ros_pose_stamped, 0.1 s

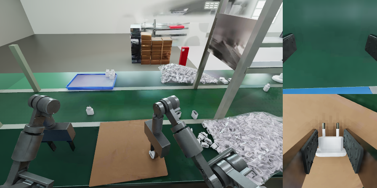R 465 -70 27, -1 0 -100, -90 -44 1, 33. L 472 415 56, -1 -1 -100, 1 -100 1, 94. Base. Camera 57 1 710, 81 0 -58, 0 -100 0
right_pose: {position: {x: 0.4653, y: -0.0702, z: 0.0268}, orientation: {x: 0.848, y: -0.530, z: -0.003, w: 0.003}}
right_gripper: {position: 0.0331}
left_pose: {position: {x: 0.4722, y: 0.4155, z: 0.0564}, orientation: {x: 1.000, y: 0.004, z: -0.007, w: 0.005}}
left_gripper: {position: 0.0937}
base: {forward: 0.0000, left: 0.0000, turn_left: 0.000}

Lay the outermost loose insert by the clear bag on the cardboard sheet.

right_pose: {position: {x: 0.4647, y: -0.0704, z: 0.0236}, orientation: {x: 0.848, y: -0.530, z: -0.002, w: 0.003}}
right_gripper: {position: 0.0470}
left_pose: {position: {x: 0.4721, y: 0.4154, z: 0.0564}, orientation: {x: 1.000, y: 0.004, z: -0.007, w: 0.005}}
